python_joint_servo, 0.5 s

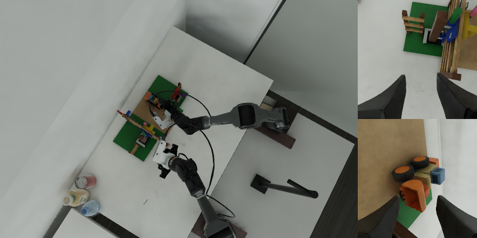R joints 37 128 -92 -62 43 6, 505 -94 70, 73 -25 -64, 61 -21 77, 47. L joints -34 95 -79 21 55 -50, 374 132 181, 50 6 -87, 13 -99 1, 39. Camera 291 131 1440, 8 -14 -99, -86 -50 0
right.servo_j([0.638, 2.234, -1.610, -1.081, 0.755, 0.109])
right.gripper.move(0.047)
left.servo_j([-0.592, 1.660, -1.373, 0.370, 0.966, -0.879])
left.gripper.move(0.039)

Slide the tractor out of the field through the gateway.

right.servo_j([0.623, 2.270, -1.635, -1.082, 0.720, 0.099])
right.gripper.move(0.046)
left.gripper.move(0.040)
